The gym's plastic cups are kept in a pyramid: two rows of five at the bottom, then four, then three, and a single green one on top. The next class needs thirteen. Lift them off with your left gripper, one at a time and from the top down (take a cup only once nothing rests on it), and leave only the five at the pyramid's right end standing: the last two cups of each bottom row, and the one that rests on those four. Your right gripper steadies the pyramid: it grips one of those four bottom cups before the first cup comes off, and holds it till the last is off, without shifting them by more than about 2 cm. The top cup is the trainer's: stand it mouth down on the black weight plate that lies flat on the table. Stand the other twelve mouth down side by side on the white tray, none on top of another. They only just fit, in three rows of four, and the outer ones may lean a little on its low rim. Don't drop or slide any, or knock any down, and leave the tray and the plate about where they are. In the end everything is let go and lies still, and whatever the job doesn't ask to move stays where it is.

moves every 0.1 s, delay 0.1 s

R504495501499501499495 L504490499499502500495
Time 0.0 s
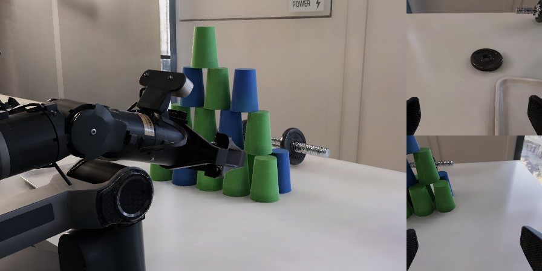C513 R502541413564531570573505431100 L393543513560539570575501434100

R507490503498501498495 L508479498499503501495
R515480507496501495492 L518459498498507502492
R523469511495502491492 L526443498497509502492
R531465516494502488492 L536432498497511503492
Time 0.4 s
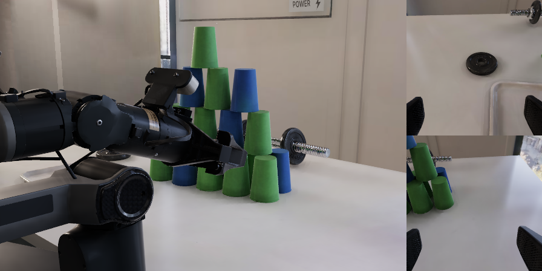C513 R505539415565536567572502430089 L397533513563542565571501430090

R535465520493501486492 L541428499496513503492
R536470525492499487492 L548431499496513504492
R536475528493498488492 L552434500496513504492
R534482532494495490492 L559440499495513504492
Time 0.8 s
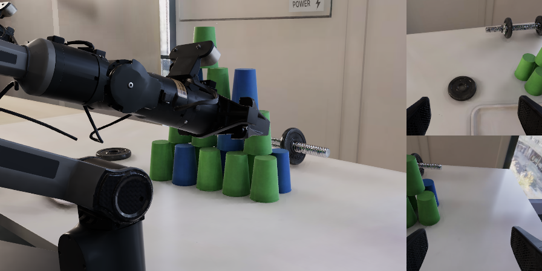C513 R514533420568536564571490430079 L409511512570546555562501421080

R532488535495493491492 L562444500496512505492
R528495539496491493492 L567451498496512505492
R524500541497489495492 L570456497496512506495
R519506541499488498493 L574464493496512506500
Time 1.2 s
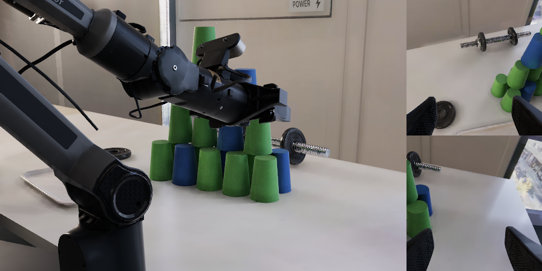C513 R524532431566537565574480436068 L430493512574552542549500413069

R516510541500487499500 L576469489496512506500
R512516540501485502500 L578480483496512506500
R509518539502485503500 L578484480497511505500
R504522537502485505500 L575493476498511505500
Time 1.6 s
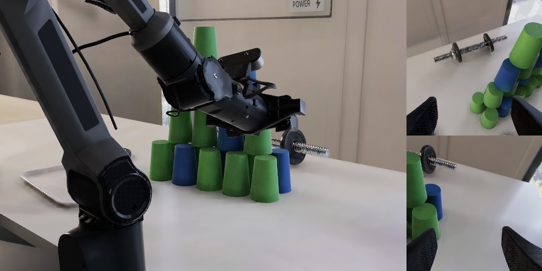C513 R529539443555542572583480448063 L457484509575559529536499407069

R501525536503485506500 L572499473498510505500
R498528532504485508500 L560505473498509505500
R495529530504484509500 L549507474498507504500
R492527525504485509500 L535507480499505503500
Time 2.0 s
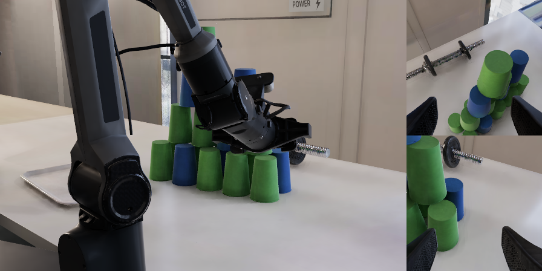C513 R529550454539546580591489461063 L480484501574564518525499403069

R490524522504487509500 L526505484499503502500
R491518516504490507500 L514502490
R493513512504492506500 L506499495
R497505508504495503500 L502497498
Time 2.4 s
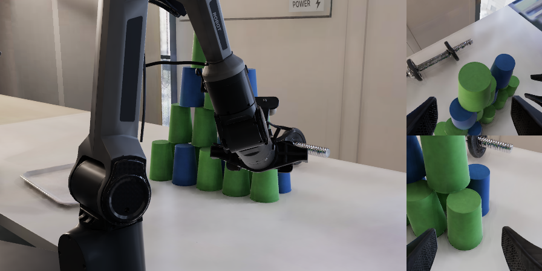C513 R526560460523548585597500474063 L488487495573567514520499402069

R499499505504497501500 L501496500
R501496504503499499500 L501497500
R501495503
R501495503
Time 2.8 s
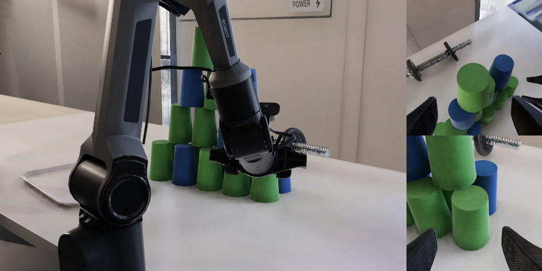C513 R525561461520547586597502476063 L488486495573567514520499402069

R501496503
R501496502
R501497502
R501498501
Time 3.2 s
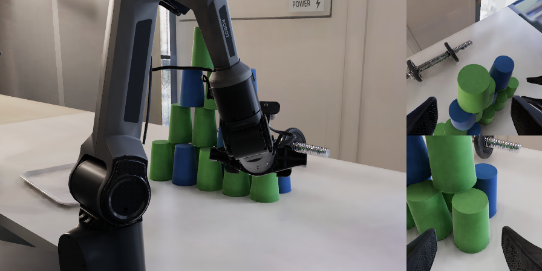C513 R525560461520546587597502476063 L488486495573566515521499402069

hold
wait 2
R501503505500500500495 L505505501500500500495
R503505511500500500495 L510510502500500500495
R505509519500500500495 L519518504
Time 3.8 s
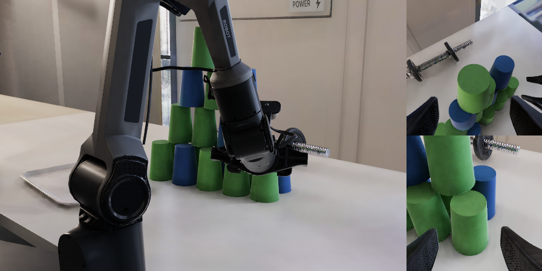C513 R526561462521545587597502476058 L489488495573567515521499402064

R506512525 L527522505501500498500
R506513525 L528521505
R505512523 L525519504
R504510516500500500500 L519513503
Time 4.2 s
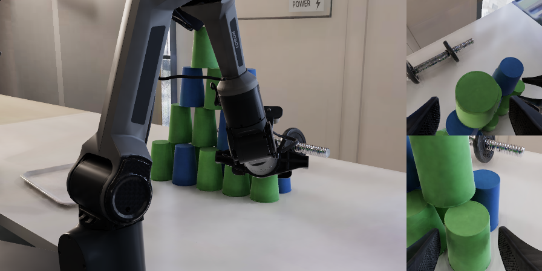C513 R528564470520544587597502476056 L495495497572568515521499402064

R503509511 L514507502
R501506505 L509501501
R500503503 L506497500
R499501501 L504495499
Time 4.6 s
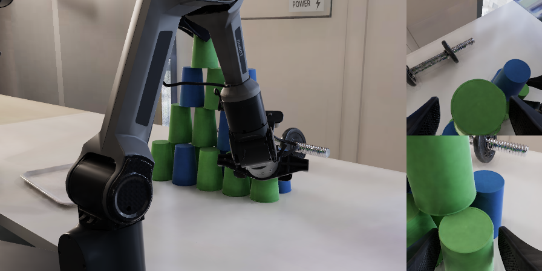C513 R529566473521544587597502476056 L499499498572568515521499402064

L503495499
L503496499
L503496500
L502496500
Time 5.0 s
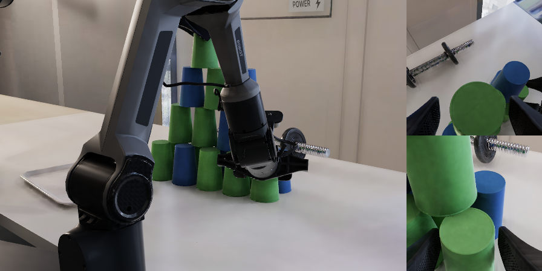C513 R529566474520544587597502476056 L499499498573567515521499402064

L501498500
hold
hold
hold
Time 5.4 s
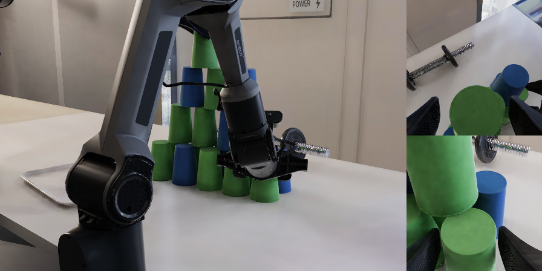C513 R528566474520544587597502477056 L500498498574566515521499402064

hold
R500501500499500500495
R500500500500500500495
R500500500500500500492 L500500500500500500495
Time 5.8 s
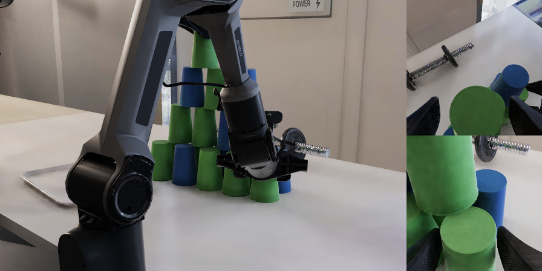C513 R528566474520545587597502476053 L500498498574566515521499402064

R500500500500500500492 L500500500500500500495
R500499500500500500492 L500500500500500500492
R500500500500500500495 L500500500500500500492
R500500500500500500495 L500501500500500500492
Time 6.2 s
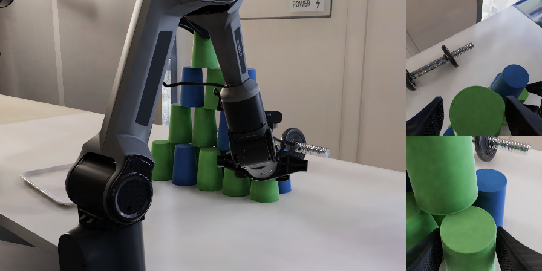C513 R528566474520545587597502476049 L500498498574566515521499402054

R500500500500500500506 L500500500500500500492
L499491500500500500492
L497482501500500500492
L476480511500498501492
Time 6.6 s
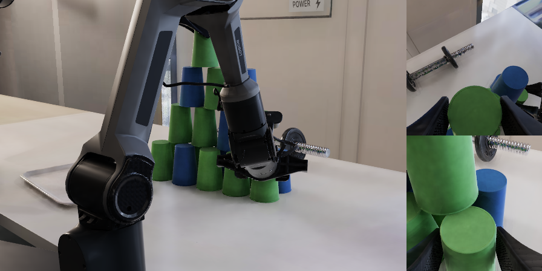C513 R528566474520545587597502476049 L500495498574565516521499402046

L455483520500495502495
L435494532500491502495
L426501538500488501506
L427515538500487500500
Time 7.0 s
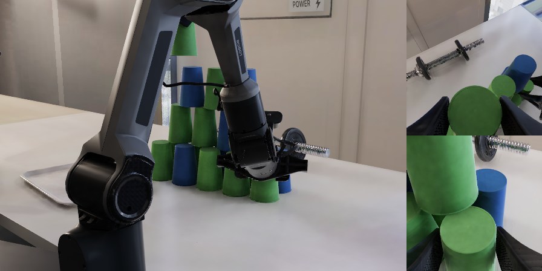C513 R528566474520545587597502476049 L486492504572566520527500404046

L431527537500486500500
L436540535500486500500
L439548533499485499500
L442553532500485499500
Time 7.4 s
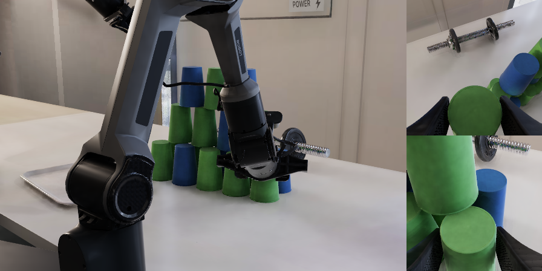C513 R528566474520545587597502476049 L460504516567567532543500410046

L445556531500485499500
L446557531500484499500
L446557530500483498500
L449557531501483498500
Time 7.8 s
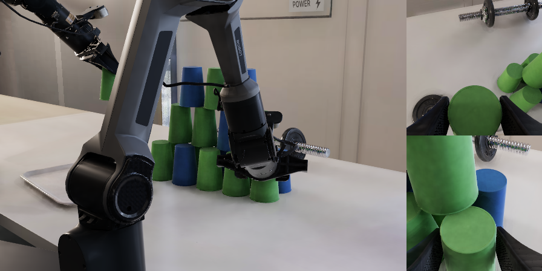C513 R528566474520545587597502476049 L444521524561568541556500417046

L452557531501483498500
L464551530501488498500
L476546528500492499500
L491534523500496500500
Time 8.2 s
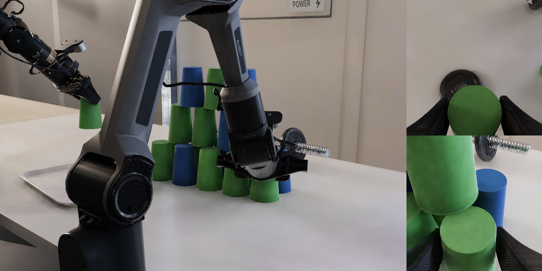C513 R528566474520545587597502476049 L429541535554566552570500429046

L500523520501496500500
L502513512501497500500
L500507507501497500500
L499504504501497500500
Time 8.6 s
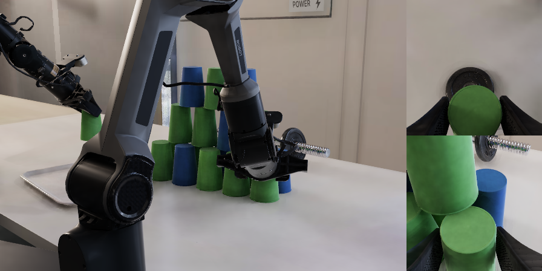C513 R528566474520545587597502476049 L429546539554566553571499429046

L498504502
L498505501
L497505500
L498506499
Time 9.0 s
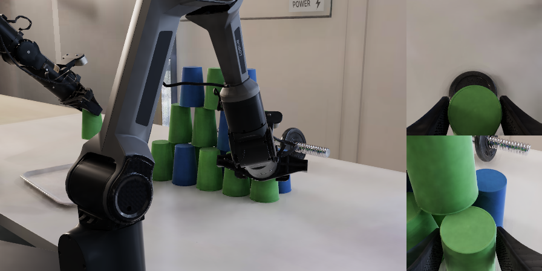C513 R528566474520545587597502476049 L429545540553565555572499431046

L498505499
L499503499
hold
hold
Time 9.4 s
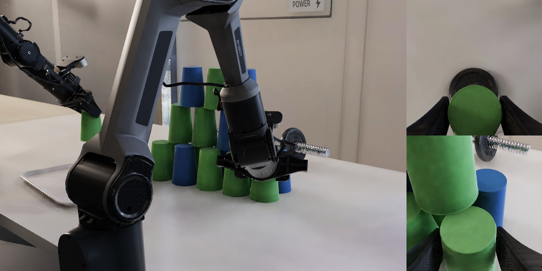C513 R528566474520545587597502476049 L428546540552566554572499431046

hold
hold
hold
L506506506
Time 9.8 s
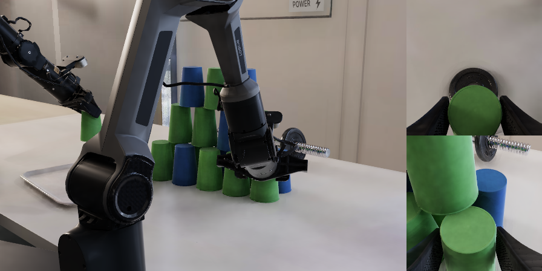C513 R528566474520545587597502476049 L428546540552566554572499431046

L512512512
L521517520
L528517526
L528512525502501498500
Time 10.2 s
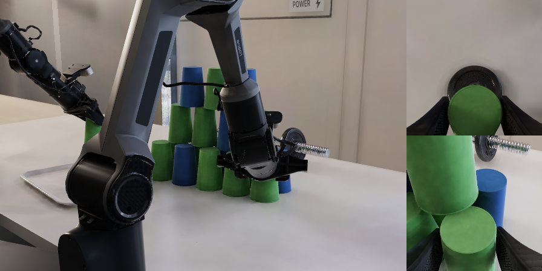C513 R528566474520545587597502476049 L432554545550568553573500431046

L524509522502501498500
L518504516
L514502513
L509500508
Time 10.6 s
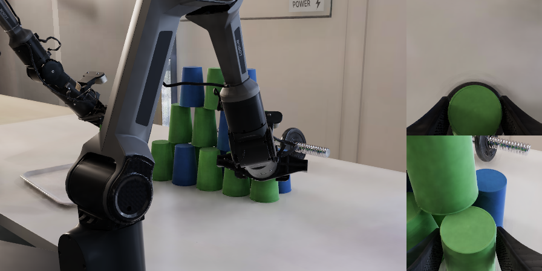C513 R528566474520545587597502476049 L438557549551567554572500431046

L505500505
L503500502
L502500501
L502500501
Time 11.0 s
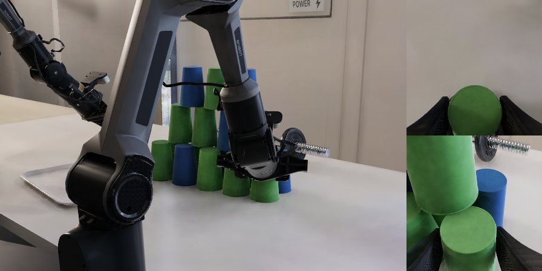C513 R528566474520545587597502476049 L439557551552566554572500431046

L502500501
hold
hold
hold
hold
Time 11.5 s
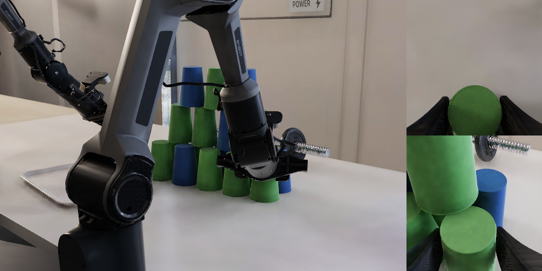C513 R528566474520545587597502476049 L440557551552566554572500431046

hold
L500500500500500500514
L500500500500500500512
L499487500500500500507
L500473500
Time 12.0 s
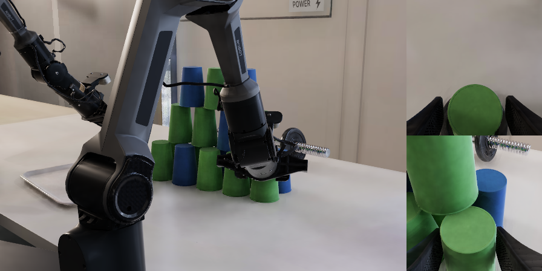C513 R528566474520545587597502476049 L440558551552567553572500431058

L503448496500501500500
L507428493500502500500
L514422483498505502500
L519425473497508504500
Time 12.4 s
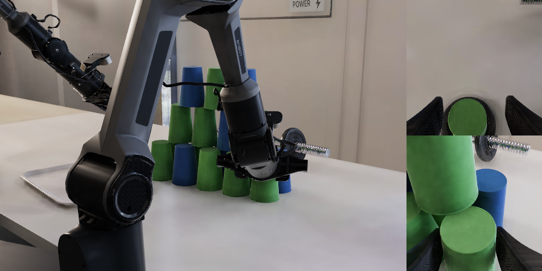C513 R528566474520545587597502476049 L442542549552568552571499429058

L528436460496513506500
L534444451496515506500
L540455444495517506500
L543461440495518506500
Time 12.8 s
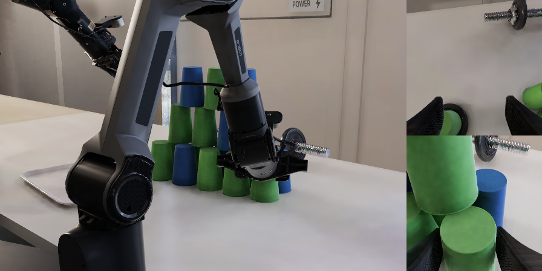C513 R528566474520545587597502476049 L452521538555573542560500420058

L546470438496519507500
L547477438496519508500
L547481439496518507500
L546482442497517506500
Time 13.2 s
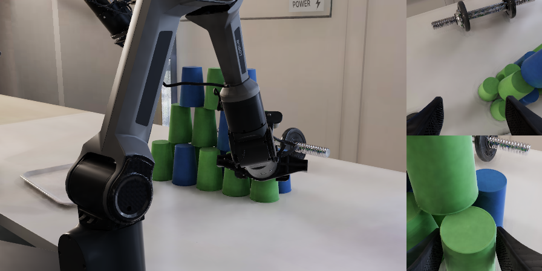C513 R528566474520545587597502476049 L468511518556578526542500409058

L541487451498513504500
L537492459498510503500
L527501474499505502500
L519507487
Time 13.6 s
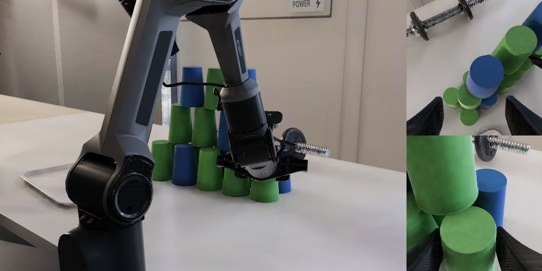C513 R528566474520545587597502476049 L483507500556582515526499404058

L510505497
L505501500
L502497500
L500496500
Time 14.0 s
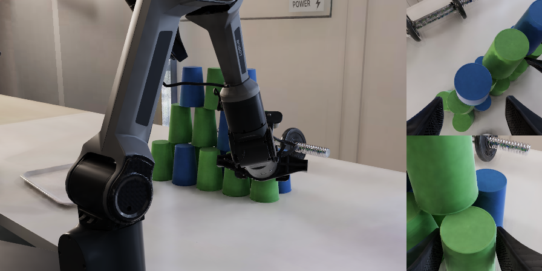C513 R528566474520545587597502476049 L486510500554583515527500404058

L500496500
L500496500
L500496500
L501496500
L500496500
L500497500
L500498500
L500498500
hold
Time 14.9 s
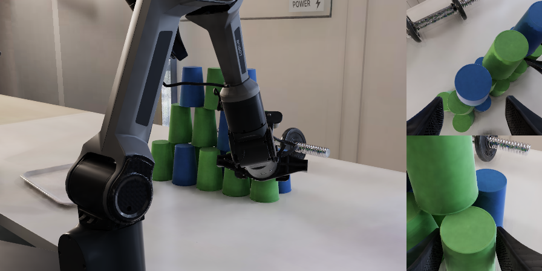C513 R528566474520545587597502476049 L486509500555582515527500404058

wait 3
L507507501
L512515503
L518524505
L522532506
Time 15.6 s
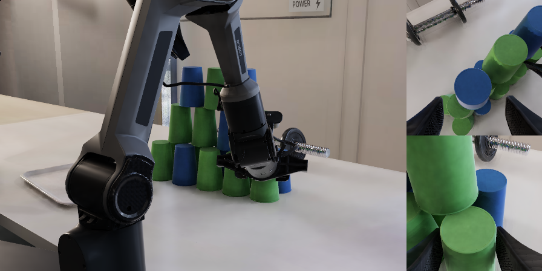C513 R528566474520545587597502476049 L488510500556581515527500404058

L519530506
L515525505
L509514503
L505507502
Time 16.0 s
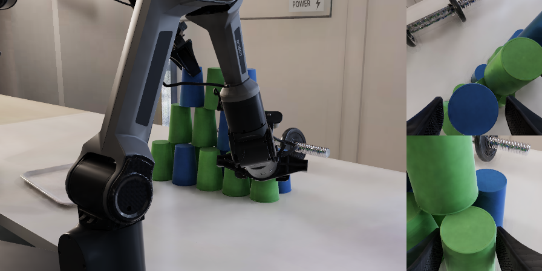C513 R528566474520545587597502476049 L493518501555582515527500404058

L503504502500500500495
L503504501500500500495
L502504501500500500492
L502504501500500500492
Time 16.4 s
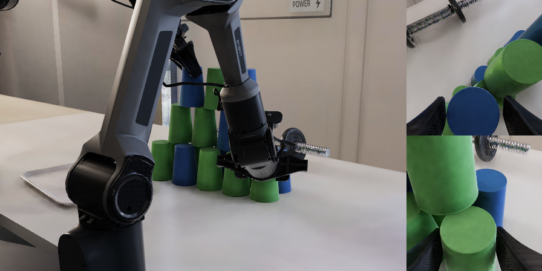C513 R528566474520545587597502476049 L493518502556582515527500404051

L501504501499500501492
L501504501499500501492
L499494500500500501492
L496483500500499501495
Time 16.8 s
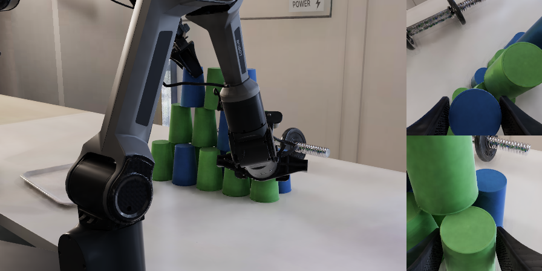C513 R528566474520545587597502476049 L494518502556581515526500404046

L472485491500501501495
L449490482499502501506
L430504474500504501500
L425513469500506499500
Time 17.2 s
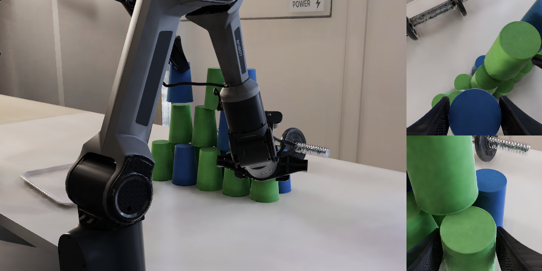C513 R528566474520545587597502476049 L481516499554583515526500403045

L424521467500508498500
L425525467500509498500
L427528468500509498500
L429530467499509499500
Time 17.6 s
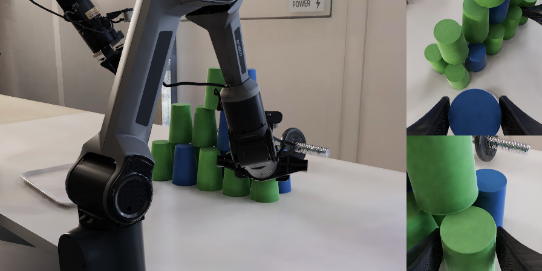C513 R528566474520545587597502476049 L454524489555583510517501402045

L442533472499507499500
L454535477499506499500
L475530486499503498500
L491525492
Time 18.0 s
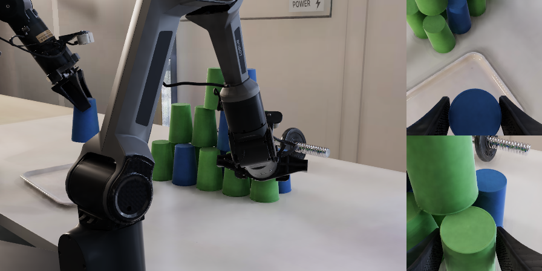C513 R528566474520545587597502476049 L438534481555583506510500401045

L500513497
L501505498
L500503499
L498504499
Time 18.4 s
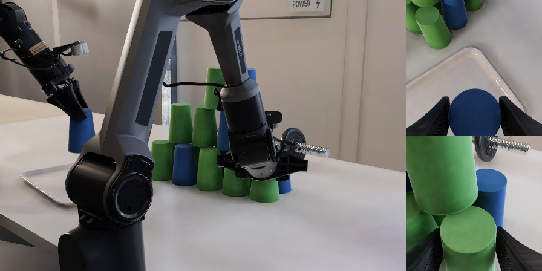C513 R528566474520545587597502476049 L438538480557582505510500401045

L498504499
L498504499
L498503499
L499502500
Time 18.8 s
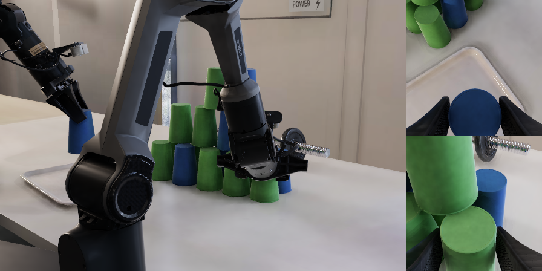C513 R528566474520545587597502476049 L437539480557582505510500401045

hold
hold
hold
L494502506500498500500
L489504513500495500500
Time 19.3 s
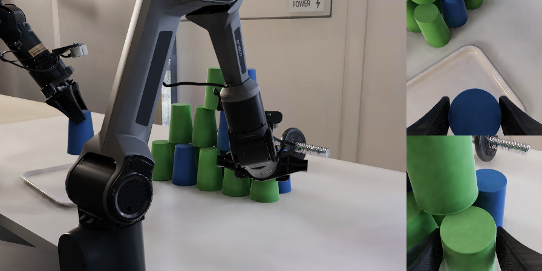C513 R528566474520545587597502476049 L437539480557582505510500401045

L490520517500493500500
L495533520500492499500
L504538514500495499500
L509537509500497499500
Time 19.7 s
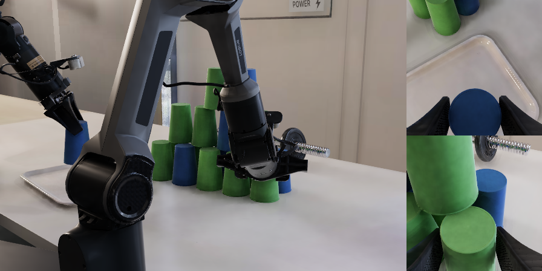C513 R528566474520545587597502476049 L434549485555583509517500401045

L511528505
L510522504
L508516503
L506512502
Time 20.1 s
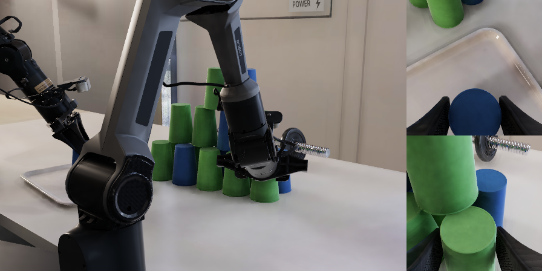C513 R528566474520545587597502476049 L437558486556583510518500402045

L503506502
L501503501
hold
hold
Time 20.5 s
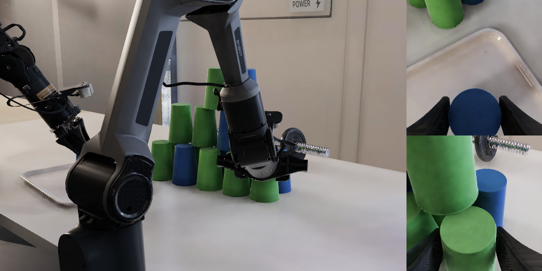C513 R528566474520545587597502476049 L438559486556582510518500402045

hold
hold
hold
L499501501500500501514
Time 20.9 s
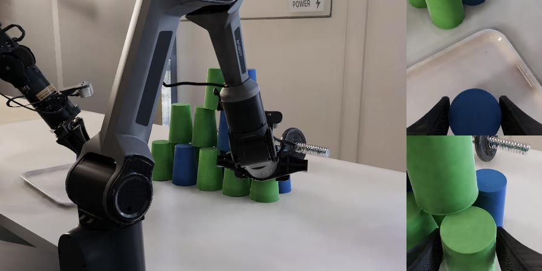C513 R528566474520545587597502476049 L438559486557582510518500402045

L499501501500500501508
L499485501
L499470501
L505443502500499499506
